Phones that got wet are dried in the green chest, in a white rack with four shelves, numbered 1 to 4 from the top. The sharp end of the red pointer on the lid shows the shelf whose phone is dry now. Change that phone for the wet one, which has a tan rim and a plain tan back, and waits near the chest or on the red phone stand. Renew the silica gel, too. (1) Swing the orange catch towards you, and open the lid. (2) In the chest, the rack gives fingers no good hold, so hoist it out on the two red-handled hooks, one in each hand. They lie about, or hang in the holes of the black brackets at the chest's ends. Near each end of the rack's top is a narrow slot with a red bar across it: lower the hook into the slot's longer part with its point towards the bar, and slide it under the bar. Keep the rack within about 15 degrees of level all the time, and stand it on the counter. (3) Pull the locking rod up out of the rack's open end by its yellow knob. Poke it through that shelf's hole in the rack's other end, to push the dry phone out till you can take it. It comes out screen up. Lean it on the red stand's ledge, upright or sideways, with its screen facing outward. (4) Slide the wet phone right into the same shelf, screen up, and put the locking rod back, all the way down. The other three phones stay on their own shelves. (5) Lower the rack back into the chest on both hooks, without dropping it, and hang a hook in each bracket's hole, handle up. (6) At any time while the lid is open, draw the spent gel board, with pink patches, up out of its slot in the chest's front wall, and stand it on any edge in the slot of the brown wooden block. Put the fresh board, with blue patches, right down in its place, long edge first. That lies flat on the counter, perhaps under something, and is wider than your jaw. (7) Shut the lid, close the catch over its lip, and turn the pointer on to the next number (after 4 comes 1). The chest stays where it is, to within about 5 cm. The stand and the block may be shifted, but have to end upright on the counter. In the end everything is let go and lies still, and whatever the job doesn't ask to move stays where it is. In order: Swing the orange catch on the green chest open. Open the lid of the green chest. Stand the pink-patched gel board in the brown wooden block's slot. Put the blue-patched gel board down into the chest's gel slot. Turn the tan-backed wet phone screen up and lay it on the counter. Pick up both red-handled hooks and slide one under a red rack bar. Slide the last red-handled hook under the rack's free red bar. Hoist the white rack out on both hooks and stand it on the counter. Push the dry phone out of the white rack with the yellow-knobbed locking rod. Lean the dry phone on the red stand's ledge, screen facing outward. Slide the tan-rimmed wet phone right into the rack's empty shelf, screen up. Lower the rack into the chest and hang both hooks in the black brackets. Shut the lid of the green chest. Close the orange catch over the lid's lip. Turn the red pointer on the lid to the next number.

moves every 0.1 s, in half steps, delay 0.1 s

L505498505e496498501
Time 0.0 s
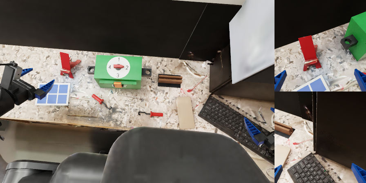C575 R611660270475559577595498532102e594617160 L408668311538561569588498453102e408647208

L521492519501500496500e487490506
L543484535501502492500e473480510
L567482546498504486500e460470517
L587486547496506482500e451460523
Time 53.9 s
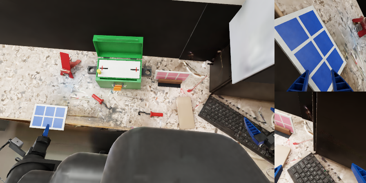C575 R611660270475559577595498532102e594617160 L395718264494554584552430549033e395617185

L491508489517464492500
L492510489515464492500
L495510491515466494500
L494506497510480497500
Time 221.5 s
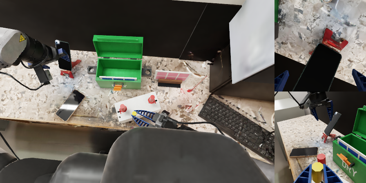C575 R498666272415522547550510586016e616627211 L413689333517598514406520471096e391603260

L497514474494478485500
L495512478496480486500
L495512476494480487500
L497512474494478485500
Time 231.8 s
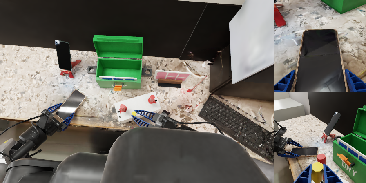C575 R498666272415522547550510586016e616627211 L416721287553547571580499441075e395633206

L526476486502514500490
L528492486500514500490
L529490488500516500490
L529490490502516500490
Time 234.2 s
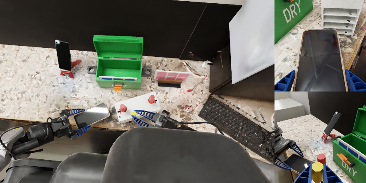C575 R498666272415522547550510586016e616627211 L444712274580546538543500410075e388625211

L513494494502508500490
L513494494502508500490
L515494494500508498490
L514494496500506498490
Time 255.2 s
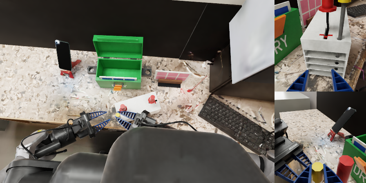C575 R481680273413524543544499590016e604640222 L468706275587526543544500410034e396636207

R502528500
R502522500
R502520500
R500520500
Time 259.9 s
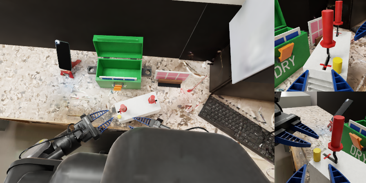C575 R496688266413523543544500590032e604639198 L473692275581514557557501418034e400634194

R525484491 L510478501503492494500
R521488491 L508482501503494496500
R520488501500502502500e506488483 L508484501503494496500
R523488509 L508486501503494496500
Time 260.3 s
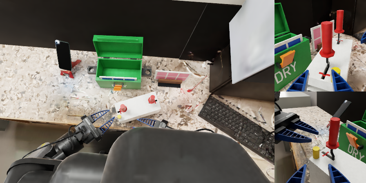C575 R500685265413523543544500590032e607635195 L475689275579510561561501421034e402634191

R526488513 L510484501503494496500
R524486513 L510484503503492496500
R524486513 L510484503505492493500e527508476
R524486513 L510484501505492493500
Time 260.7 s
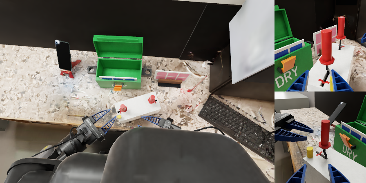C575 R505683267413523544545500589032e609633194 L477686276576506564564501423034e405635187

R526486513 L508486501503492496500
R521488509 L508488499501494496500
R518490514e503494496 L508490501503496496500
R516490518e502496500 L508490501503494496500
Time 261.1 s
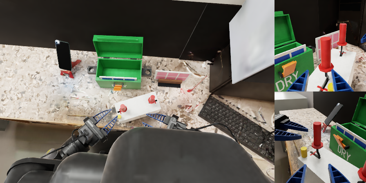C575 R510681269413523543545500590032e611630195 L478683276573502568568501427034e410636184

R519488524 L508492501503494496500
R519490522500502502500 L508492501503494496500
R521490523 L508492501503494496500
R521492523 L508492499501494496500
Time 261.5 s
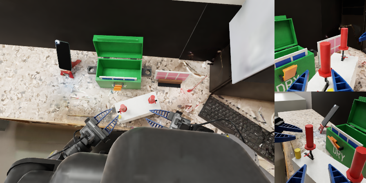C575 R513678273413522544545501589032e612630195 L479682276571499571571501429034e413637182

R519492522 L508494499501494496500
R517492520 L508492499503496496500
R514492518 L508494499501496496500
R513492519 L506496501
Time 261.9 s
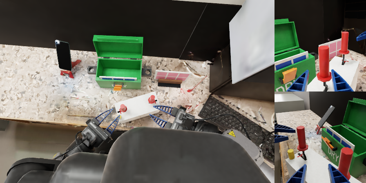C575 R517677277413522544545501589032e613629197 L481681276568496573573500432034e416638180

R513494519 L506496501502496498500
R512494517 L506496501
R510494515 L506498499502496498500
R508494513 L504498499
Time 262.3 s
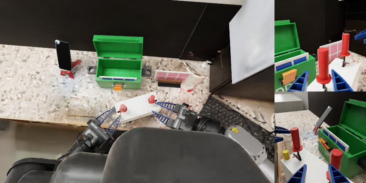C575 R519676280413522544545501589032e614628199 L482680276566494575575500434034e418638179

R508496513 L504498499502498498500
R508496511 L504496499
R507496509 L504498499502498498500
R507496509 L504496499
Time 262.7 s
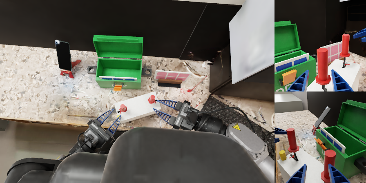C575 R520675282413522544545501589032e614628200 L482680276565493575576500434034e420638179

R505496509 L504498501
R505496507 L504498501500498498500
R505498507 L504498501
R505498507 L504498499
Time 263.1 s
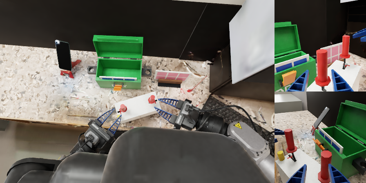C575 R521675283413522544545501589032e615627201 L482680276565492576576500435034e421639178

R505496507 L502498500502498498500
R505496507 L504496499
R505498507 L504498501
R505498507 L504498501
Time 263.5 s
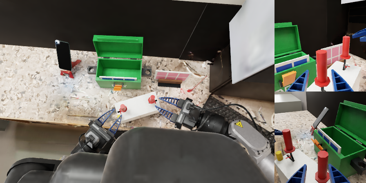C575 R522674285413522544545501589032e615627202 L483680276564492577577499436034e422639178

R505496507502500502500 L504498501
R505496509 L504496501502498498500
R505498507 L504496501
R503498504
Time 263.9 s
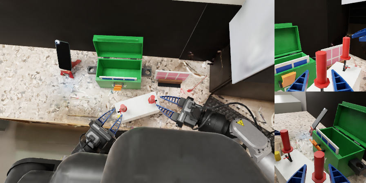C575 R523674286413521544545500589032e615628202 L483679276563491577577499436034e422639178

R500496502
hold
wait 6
R493502505 L505500505
R489502508 L507498509
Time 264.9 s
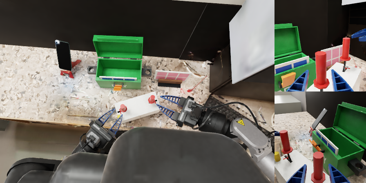C575 R523674286413521544545500589032e615628202 L483679276563490577577499437034e423640178

R485504506 L509498511
R487506506 L509498511
R487504506 L509498511
R489504506 L509498509
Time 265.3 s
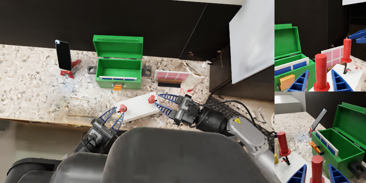C575 R521674288413521544545500589032e614629204 L485679278563490577578499437034e423641179

R490504503 L509498507
R492504503 L507498507
R492504503 L507498507
R492504503 L507498505
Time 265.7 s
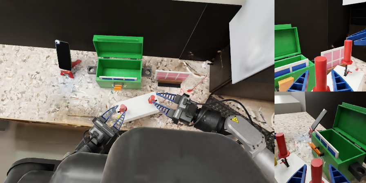C575 R519674289413521544545500589032e614630206 L486679279563490577577499437034e424642180

R492504503 L505498505
R492504503 L505498505
R492504501 L507498507
R492504501 L507498507
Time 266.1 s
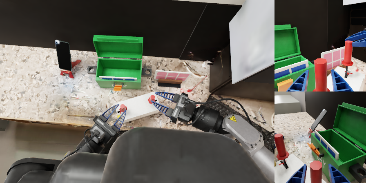C575 R518674290413521544545500589032e613630207 L487678281563490577577499437034e424642180

R492504503 L505498505
R492504503 L505498505
R492504503 L507498505
R492504503 L507498505
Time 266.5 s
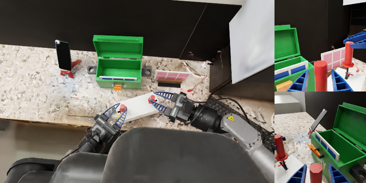C575 R517675290413521544545500589032e613631208 L488678282563490577577499437034e424643181

R494504501 L504500503
R496502499500502500467 L503500504500500502467
R498502498500502500467 L502500502500500502467
R497502496498500500481 L502498500500500502480
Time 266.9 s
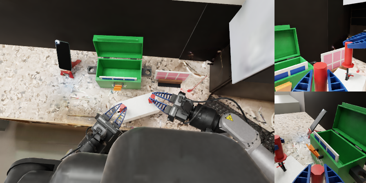C575 R516675291413521545546500589018e613631209 L489678282563491577578499437020e424643181

R497502496498498500483 L500500500500500500483
R497502496500498500483 L500500498500500500483
R497502496500500500482 L500500500500500500483
R497502496
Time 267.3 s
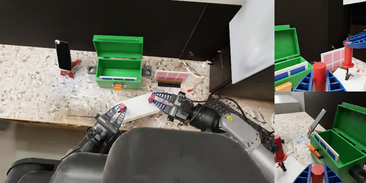C575 R516675291413521545546500589018e613631209 L489678282563491577578499437019e425643181

R497502496
R499502496
R499502496
R497502496
R497502496
R499502496
R499502496
R497502496
R497502496
R497502496
R497502496
R499502496
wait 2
R504498501 L494498497
R510496503 L487498496
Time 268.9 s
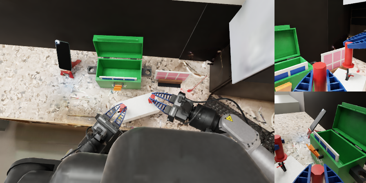C575 R516675291413521545546500589018e613631208 L489678282563491577578499437019e424643181

R510496503 L489500495
R513500504 L490502497
R515500504 L485502496
R511500505 L488502498
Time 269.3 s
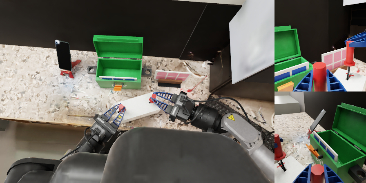C575 R517674291413520545546500589018e613631208 L487677282563490577577499437019e424642181

R511502505 L489504495
R513500504 L487502496
R513500504 L487502496
R506500503 L492502499
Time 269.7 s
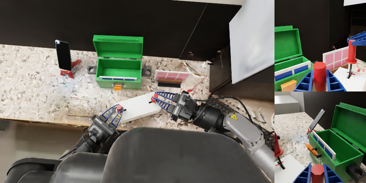C575 R519674292413521545546500589018e613630208 L485677281563490577577499437019e423642180

R504502501 L496502499
R502494502 L498494498
R502484502 L498486498
R502480502 L498486500
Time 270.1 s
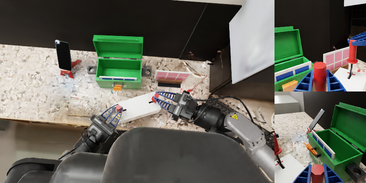C575 R520673292413521545546500589018e614630208 L485676281563490577578499437019e422641180

R502482502 L498486500
R500482502 L500482500
R498478502 L500478498
R499482504 L500486498
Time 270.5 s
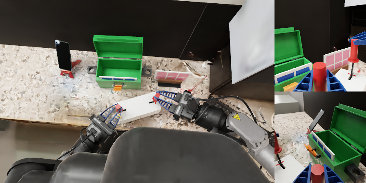C575 R520671292413522545546501589018e615628208 L485674281563492577578499437019e421640179

R499486504 L500492500
R499490504 L500494500
R497490504 L500494500
R499490506 L500494500
R499490504 L500494500
R499490504 L500494500
R499490504 L500494500
R499490504 L500496500
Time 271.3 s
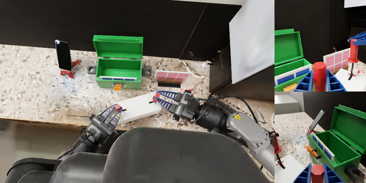C575 R520671291413522545546501589018e616627208 L485673281563491577578499437019e421639178

R499490504
R499494504
R498496502
hold
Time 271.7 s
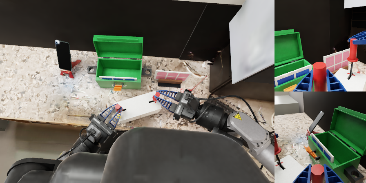C575 R520670292413521545546500589018e616626209 L485673281563491577578499437019e421638178

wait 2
R496478501 L496478501
R492458499498500500490 L492458499
R480442499 L480442501500498500490
R467438498500496498490 L470440500
R464434499 L466436500
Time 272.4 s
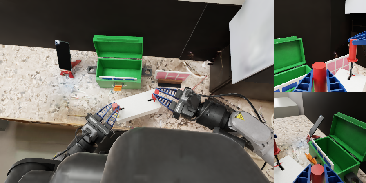C575 R518661292414522545547502588018e619620212 L482664281562491578578499437019e418634176

R464432499504496497490 L466436500500498500490
R464434499 L466436500e489456475
R464434499502496498490 L466438500500496500490e491454477
R464434501502494498490 L466438502
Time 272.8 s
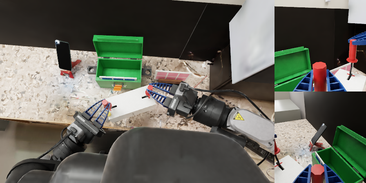C575 R511648293413522544546502589018e623609223 L475651281561490578579498438019e413625172

R464434503504496497490 L468438502
R466442515504500499490 L468444518500502502490
R469450524504504499490 L468452534500506502490
R479470527504506497490 L478472535500508502490
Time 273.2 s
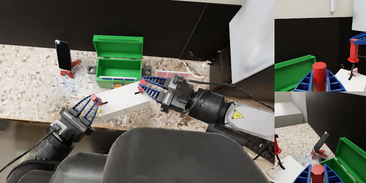C575 R504636295413522544546502589018e623597235 L468640284561491579579498438019e408618172

R489486522504506497490e488476532 L490488532502508502490
R495496521502506498490 L494498529500506500490
R495496521502506500490 L492496531500506500490
R495496521504506499490 L492496529500506502490
